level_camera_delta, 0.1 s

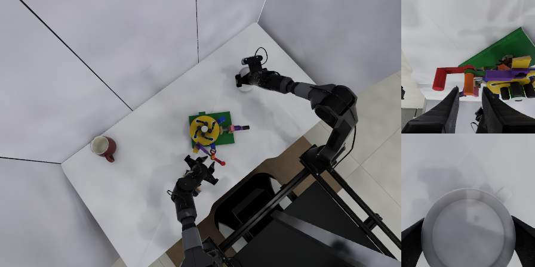R 216 948 458, -13 87 48, 97 0 25, 93. L 31 882 63, 42 77 48, -76 1 64, 28. Camera 1022, 0 98 20, 100 0 0

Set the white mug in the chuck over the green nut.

R496465498501500501488 L500500500500500500501
